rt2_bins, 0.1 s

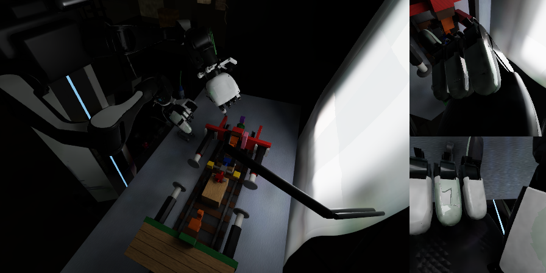R 292 151 114, 59 -54 -60, 29 -55 78, 60, tips 37 110 70, 39 25 76, 23 74 8, 39 72 -5, 53 72 -17. L 390 228 231, -32 4 -95, 87 -40 -31, 38, tips 29 -105 73, 31 -40 76, 20 -74 9, 32 -73 -5, 47 -73 -20. Camera 619 -317 679, -32 60 -73, 88 47 0

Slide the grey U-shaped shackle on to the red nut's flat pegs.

0 126 130 129 135 135 118 76 128 128 128 128 128 128 128 128 128 128 128 128 128 128 128 128 128 128 128 128 128 139 128 128 128 128 128 128 128 128 128 128 128 128 128 128 128
